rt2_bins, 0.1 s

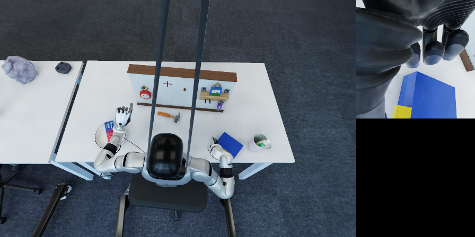R 178 -258 57, -12 -47 -87, 66 62 -43, 72, tips -33 52 135, -31 142 129, -32 75 77, -47 78 73, -57 81 60. L 311 236 219, 93 -34 -17, 10 -22 97, 35, tips 12 74 133, 10 121 131, 14 81 76, 29 84 75, 42 84 66. Camera -196 -47 1057, 48 3 -88, 9 -100 2

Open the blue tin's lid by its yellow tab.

0 121 122 129 122 131 123 28 128 128 128 128 128 128 128 128 128 128 128 128 128 128 128 128 128 128 128 128 128 147 128 128 128 128 128 128 128 128 128 128 128 128 128 128 128
